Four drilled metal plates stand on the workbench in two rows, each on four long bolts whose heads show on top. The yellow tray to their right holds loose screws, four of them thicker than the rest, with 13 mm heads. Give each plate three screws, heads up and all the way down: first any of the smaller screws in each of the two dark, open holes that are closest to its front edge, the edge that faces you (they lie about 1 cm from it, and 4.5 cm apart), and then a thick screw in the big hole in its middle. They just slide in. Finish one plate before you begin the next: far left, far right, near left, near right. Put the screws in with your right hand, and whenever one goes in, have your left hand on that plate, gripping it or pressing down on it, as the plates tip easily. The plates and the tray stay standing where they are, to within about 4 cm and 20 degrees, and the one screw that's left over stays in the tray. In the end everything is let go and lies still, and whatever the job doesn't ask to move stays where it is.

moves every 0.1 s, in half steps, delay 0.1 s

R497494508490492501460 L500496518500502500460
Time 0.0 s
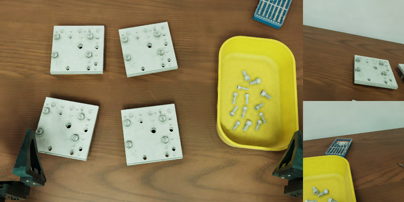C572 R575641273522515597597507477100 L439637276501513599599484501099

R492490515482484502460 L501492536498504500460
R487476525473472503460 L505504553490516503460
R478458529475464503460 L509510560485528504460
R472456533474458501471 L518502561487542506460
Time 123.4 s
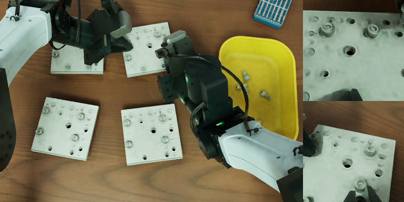C572 R510666323461552576589501545008 L491672332579561506512494401000

R494518497 L491530491493498507500
R498522498 L491530491495498507500
R498528498494498497500 L491530493495498507500
R501536494490498497500 L491530491493498507500
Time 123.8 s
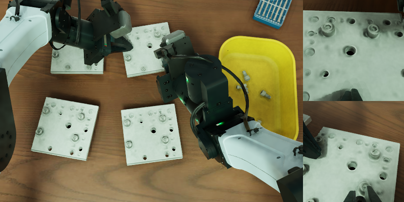C572 R510666323460551576589501546008 L491672332579561506512494401000

R503540494491498495500 L491530491495498507500
R503544494491498495500 L491530491495498507500
R501548496491498495500 L491530491493498507500
R501550496491498495500 L491530491493498507500
R500544498493498495500 L491530493495498507500
R500538498494498497500 L491530493495498507500
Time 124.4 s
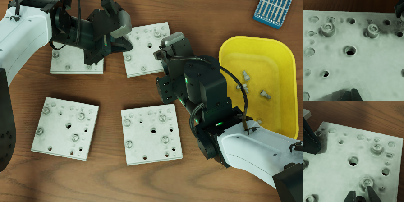C572 R509668323460552576589501546008 L491672332579561506512494401000

R500534498492498497500 L491530491495498507500
R503534494493498495500 L491530491495498507500
R503534494491500495500 L491530491495498507500
R503534494491500495500 L491530491493498507500
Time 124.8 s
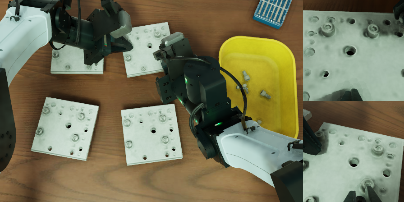C572 R509668323460552575589502546008 L491672332579561506512494401000

R502530496493500495500 L491530491493498507500
R502518498 L491530493495498507500
R502510500 L489530493495498509500
R502506500 L489530493495498509500
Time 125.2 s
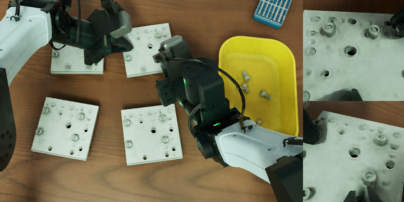C572 R509671322460554574589502547008 L491672332579560506512494401000

R500506500 L489530493495498509500
R500506500 L489530493495498509500
R502504500 L489530493495498509500
R502504500 L489530493495498509500
R500504500 L489530493495498509500
R500502500500500500514 L489530493495498509500
R500500500500500500508 L489530493495498509500
